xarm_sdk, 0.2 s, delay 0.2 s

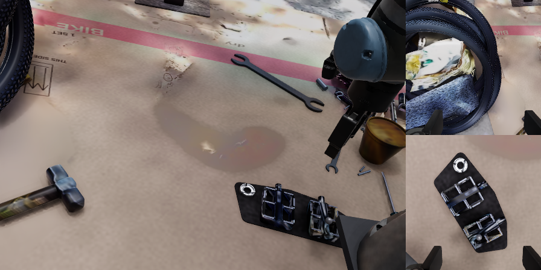R 349 -417 228, 0 0 -100, 79 -61 0, 88. L 368 441 749, 48 -1 -88, -1 -100 0, 87. Camera -237 -61 708, 75 -11 -66, 3 -98 20
right.set_servo_cartesian([348.7, -417.0, 228.3, -180.0, -0.3, 52.5])
right.set_gripper_position(850)
left.set_servo_cartesian([368.0, 440.6, 748.6, 180.0, -28.4, -0.7])
left.set_gripper_position(847)

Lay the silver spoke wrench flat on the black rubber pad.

right.set_servo_cartesian([340.3, -427.4, 238.6, -180.0, -0.4, 52.6])
left.set_gripper_position(848)
